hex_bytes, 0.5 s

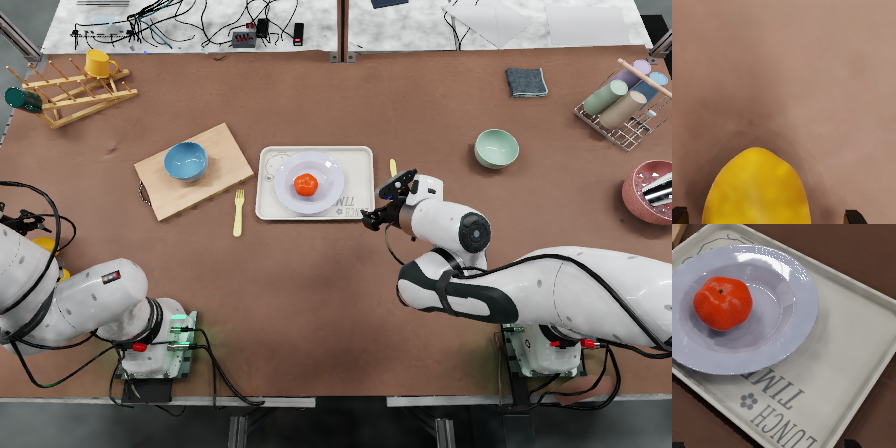R 93 845 378, -40 76 51, 79 0 62, 80. L -896 991 323, 2 100 2, 40 -2 91, 78. Camera 1040, -1 93 36, 100 1 0

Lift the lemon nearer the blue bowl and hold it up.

8008008008008008001B27FC8048137E97FE803210
